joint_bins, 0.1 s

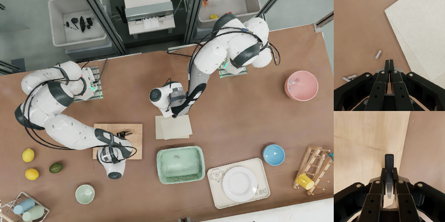R joints 21 21 4 -125 15 114 105, 342 -299 64, -58 4 -82, -82 1 58, 12. L joints -77 25 10 -121 13 135 -136, 238 50 53, 17 25 -95, 84 -55 1, 4. Camera 344 -4 1380, -7 1 -100, 18 98 0

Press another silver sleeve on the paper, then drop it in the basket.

128 128 128 128 128 128 128 0 136 125 125 123 114 138 137 0
